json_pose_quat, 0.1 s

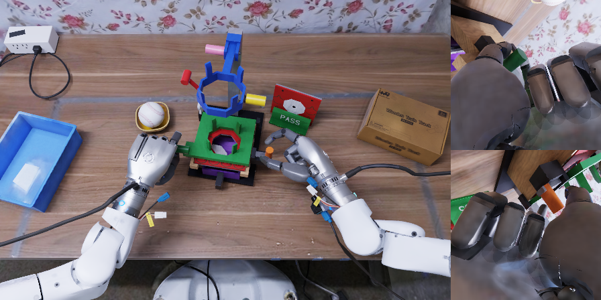R 522 -110 126, 29 85 -43, -93 36 6, 34, tips -49 -138 235, -46 -182 235, -19 -143 134, -1 -140 129, 18 -149 122. L 555 107 108, 66 -13 -74, 74 -3 67, 10, tips -54 155 222, -53 173 223, -29 149 127, -8 150 123, 8 157 114. Camera 149 -4 863, 46 -1 -89, -4 -100 -1
{"right": {"position": [0.522, -0.110, 0.126], "rotation": [0.422, -0.466, 0.707, 0.324], "gripper": 0.034, "thumb": [-0.049, -0.138, 0.235], "index": [-0.046, -0.182, 0.235], "middle": [-0.019, -0.143, 0.134], "ring": [-0.001, -0.140, 0.129], "little": [0.018, -0.149, 0.122]}, "left": {"position": [0.555, 0.107, 0.108], "rotation": [0.293, 0.686, 0.631, 0.213], "gripper": 0.010, "thumb": [-0.054, 0.155, 0.222], "index": [-0.053, 0.173, 0.223], "middle": [-0.029, 0.149, 0.127], "ring": [-0.008, 0.150, 0.123], "little": [0.008, 0.157, 0.114]}}

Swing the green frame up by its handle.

{"right": {"position": [0.520, -0.124, 0.131], "rotation": [0.422, -0.466, 0.708, 0.322], "gripper": 0.036, "thumb": [-0.048, -0.139, 0.235], "index": [-0.045, -0.182, 0.235]}, "left": {"position": [0.571, 0.102, 0.152], "rotation": [0.269, 0.698, 0.636, 0.192]}}
